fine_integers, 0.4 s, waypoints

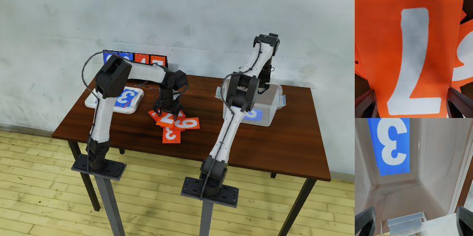R 482 -358 188, 27 -7 -96, 96 4 27, 86. L 316 27 52, 9 1 -100, -12 -99 -2, 74. Camera -619 -273 943, 71 19 -68, 26 -97 0
48245,-35768,18785,20060,20752,2094,8574,31550,2709,5220,-31212,1921,-1368,7394

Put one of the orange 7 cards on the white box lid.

48245,-35757,18785,20063,20758,2120,8615,35682,19311,6604,-31288,2359,-891,7018
